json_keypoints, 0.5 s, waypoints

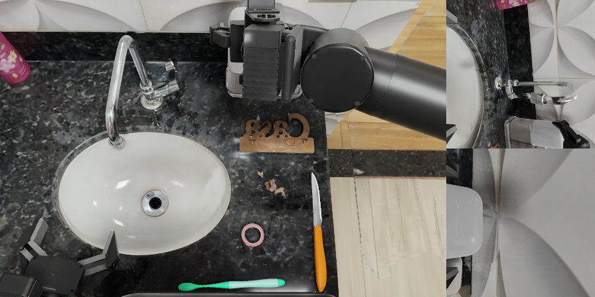R 572 -42 185, 71 1 -70, 2 -100 0, 96. L 255 231 116, 95 -15 -27, -16 -99 -3, 107. Camera 157 2 757, 33 0 -94, 1 -100 0
{"right": {"points": [487.2, -43.1, 269.8, 571.5, 16.0, 185.2, 573.3, -99.8, 185.3]}, "left": {"points": [141.2, 248.6, 149.2, 244.9, 168.3, 114.2, 265.6, 293.2, 118.3]}}

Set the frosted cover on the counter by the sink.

{"right": {"points": [487.0, -42.8, 269.4, 571.9, -15.4, 184.9, 572.5, -68.8, 185.0]}}
